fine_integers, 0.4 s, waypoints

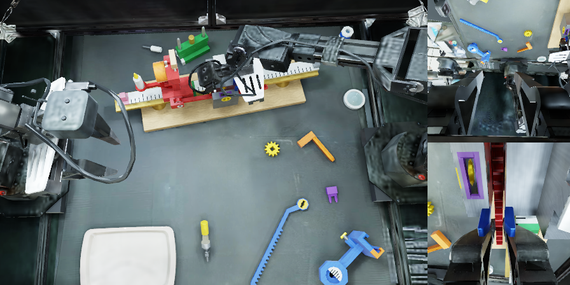R 192 -93 82, 0 -14 -99, 99 15 -2, 9. L -45 163 381, -10 -63 -77, 99 -5 -9, 38. Camera -171 13 885, 27 -1 -96, -3 -100 0
19238,-9350,8185,19788,23165,-1676,852,-4484,16255,38089,18808,18414,-7630,3844

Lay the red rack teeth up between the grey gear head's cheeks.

19339,-9738,8403,19699,23210,-1820,0,-4480,16254,38076,18819,18409,-7638,3854
